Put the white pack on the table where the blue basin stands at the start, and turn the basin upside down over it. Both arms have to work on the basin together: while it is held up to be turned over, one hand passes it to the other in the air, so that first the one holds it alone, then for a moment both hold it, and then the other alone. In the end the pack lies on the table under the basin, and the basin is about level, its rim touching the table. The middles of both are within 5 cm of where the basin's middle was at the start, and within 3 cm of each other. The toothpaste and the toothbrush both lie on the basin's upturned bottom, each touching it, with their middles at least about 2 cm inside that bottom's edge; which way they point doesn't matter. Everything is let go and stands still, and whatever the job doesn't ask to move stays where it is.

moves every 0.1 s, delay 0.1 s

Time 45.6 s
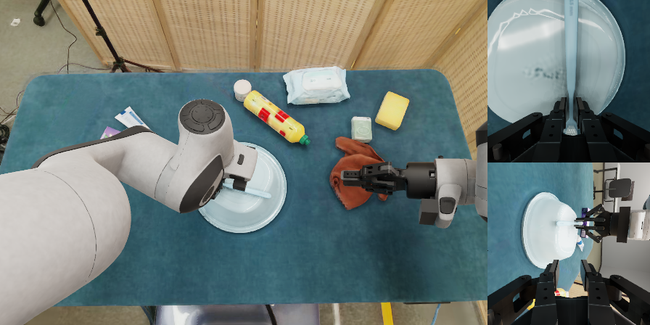C568 R553658306411541518460409508028e569546221 L481684311500600500474500403012e440546232

hold
hold
hold
L499499499500500500540
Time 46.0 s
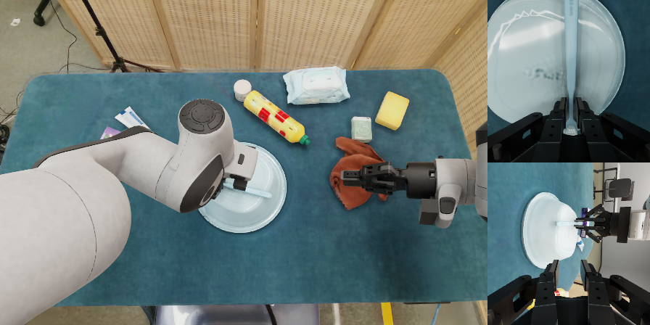C568 R553658306411541518460409508028e569546221 L481684311500600500475500403012e440546232

L499499499500500500540
L499499499500500500540
L499499499500500500540
L499486499500500500536
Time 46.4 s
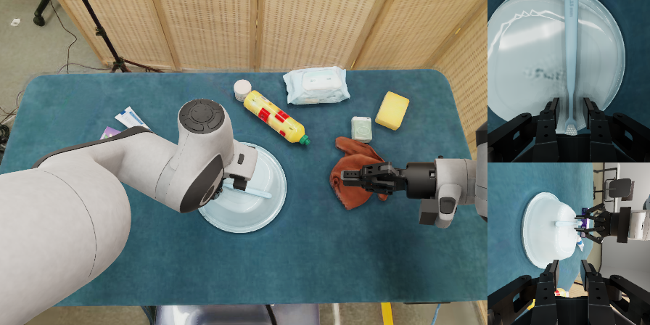C568 R553658306411541518460409508028e569546221 L481684311500600500475500403038e439546231

L499473499500500500528
L482462511500504501520
L465455523500508501511
L443465537500512501500
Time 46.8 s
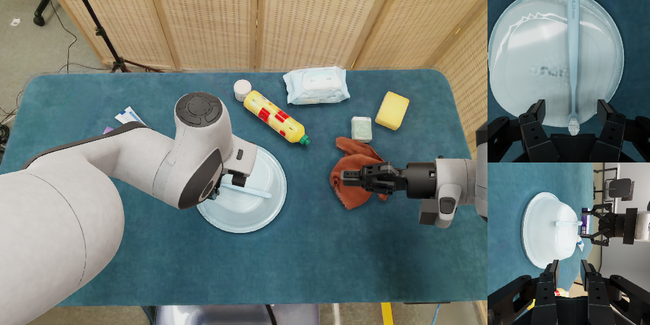C568 R553658306411541518460409508028e569546221 L480678313501600500473500404065e438545230

L429478547500515501500
L422492551499517501500
L422501553498518501500
L426505555498518501500
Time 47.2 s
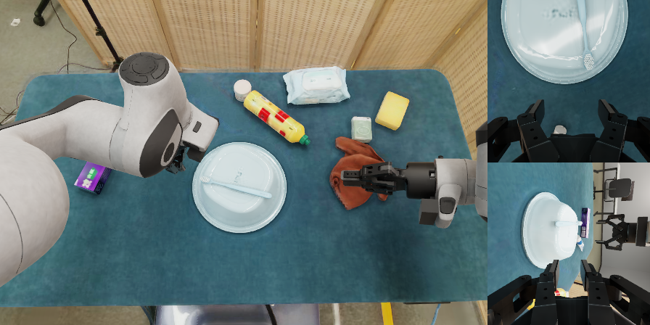C568 R553658306411541518460409508028e569546221 L459670327500600502459502409066e433544230

L430507557497518501500
L432510559497519501500
L432511560497519500500
L446528550498515500500
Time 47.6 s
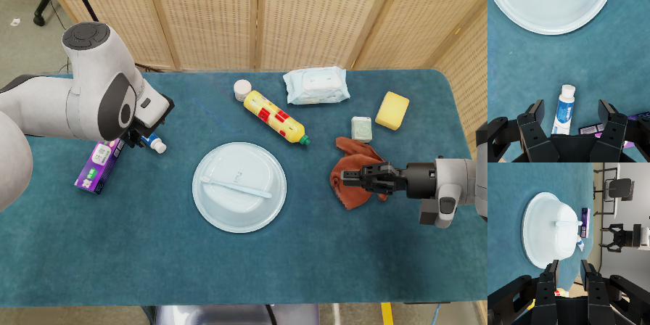C568 R553658306411541518460409508028e569546221 L436671343500600502442502418066e428549239

L460544540498511500500
L480550524498507500500
L495548516498504500500
L502531511
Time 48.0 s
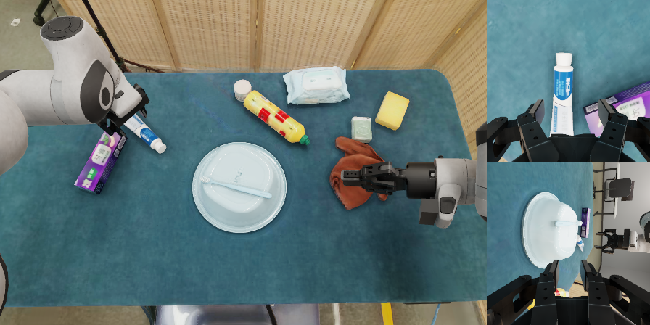C568 R553658306411541518460409508028e569546221 L423681352501600500434500425066e424556250

L503515509
L503502509
L503497508
L503497506
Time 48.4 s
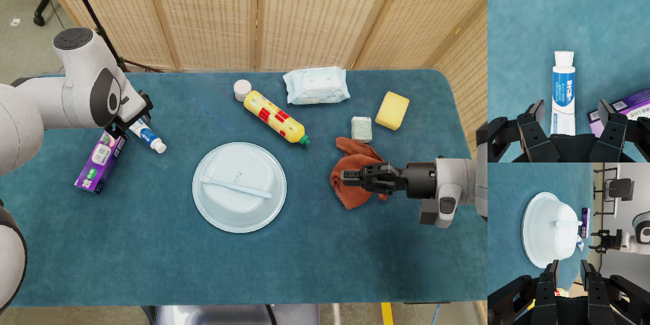C568 R553658306411541518460409508028e569546221 L423687354501600499433500426066e423560255

L502499503
hold
hold
L498502500
